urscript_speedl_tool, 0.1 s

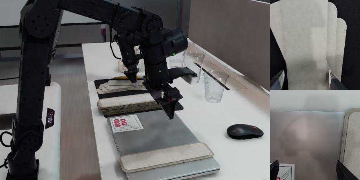R 83 370 717, 23 97 7, 30 0 -96, 80. L 0 448 1124, 25 97 0, 0 0 -100, 64. Camera 475, 0 40 92, 100 0 0

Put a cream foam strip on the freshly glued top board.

speedl(in_tool([0.000, 0.000, 0.000, 0.00, 0.00, 0.00]), a=5) # right
rq_move(25) # right
speedl(in_tool([0.006, -0.001, -0.007, 0.00, 0.00, 0.00]), a=5) # left
rq_move(104) # left
